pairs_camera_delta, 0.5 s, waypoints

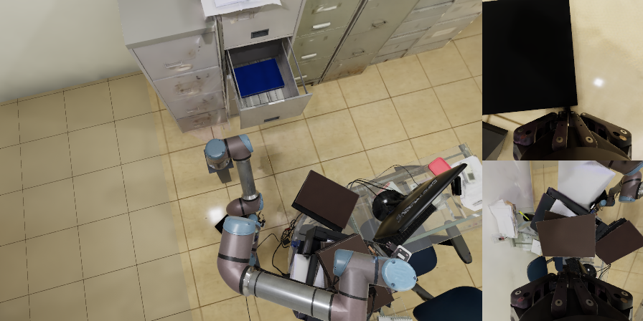R 504 406 901, 33 37 87, -26 -85 46, 1. L 119 556 2221, 9 33 94, 79 -60 13, 0. Camera 2306, 0 -24 -97

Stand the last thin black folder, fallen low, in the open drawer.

R: position x=+0 y=+0 z=+0 grip=-1 | L: position x=-43 y=-84 z=+20 rotation rx=+2.2 ry=-4.6 rz=-10.4 grip=-1
